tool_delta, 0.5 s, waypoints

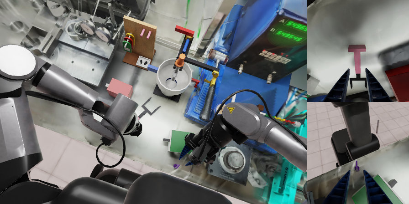R 164 784 -14, -48 71 -51, -73 0 69, 28. L -36 832 137, 10 99 10, -71 0 70, 34. Camera 882, 6 96 26, 100 -6 0

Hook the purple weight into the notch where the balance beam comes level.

R501500535500500500499 L500500500500500500501
